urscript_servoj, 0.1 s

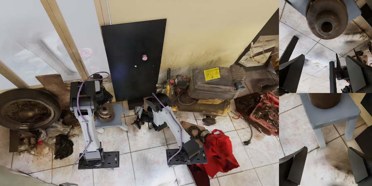R joints 27 175 59 86 -40 -18, 303 43 217, 28 88 -38, 94 -32 -5, 87. L joints 2 126 69 -30 -4 -42, 345 234 371, 5 7 -100, 71 -71 -2, 86. Camera -112 34 1413, 46 -3 -89, -4 -100 1
servoj([0.4770, 3.0534, 1.0306, 1.4961, -0.7058, -0.3115]) # right
rq_move(1) # right
servoj([0.0404, 2.1937, 1.2027, -0.5289, -0.0673, -0.7403]) # left
rq_move(2) # left

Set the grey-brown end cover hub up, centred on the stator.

halt
